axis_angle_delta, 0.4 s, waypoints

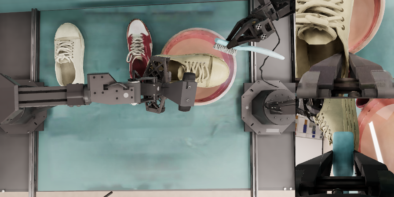R 187 -249 216, -51 81 -28, 40 -7 -91, 30. L 80 -72 189, 21 -44 -87, -96 8 -27, 3. Camera 4 -9 854, 3 0 -100, 0 -100 0

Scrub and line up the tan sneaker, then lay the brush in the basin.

right position: -0.2 0.0 0.6; rotation: -0.52 -0.85 0.06 5.2; gripper: 0.0
left position: 0.0 0.4 -0.3; rotation: 0.93 0.36 -0.11 0.7; gripper: 0.0
